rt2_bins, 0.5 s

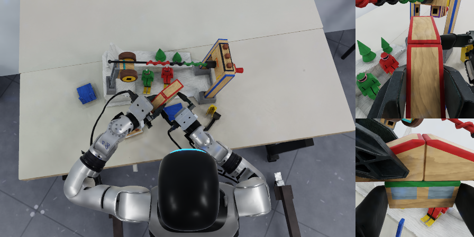R 318 53 125, 76 64 11, 60 -76 23, 63. L 304 78 150, 63 -71 -30, -77 -63 -13, 31. Camera -32 36 1013, 31 -1 -95, -4 -100 0

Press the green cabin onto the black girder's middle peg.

0 128 128 128 128 128 128 102 128 128 129 128 129 128 113
